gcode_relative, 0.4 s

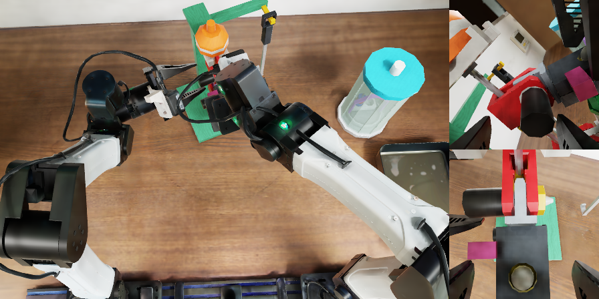R 360 -14 245, 68 24 -70, 33 -94 0, 73. L 407 55 245, 38 -93 1, -67 -28 -69, 49. Camera -1 5 890, 36 0 -93, -4 -100 -1

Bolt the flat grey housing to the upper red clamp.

T1 G91 G1 X0.4 Y-0.3 Z0.1
T2 G91 G1 X-5.1 Y11.7 Z1.2 A0.0 B-0.1 C0.3 S50.2
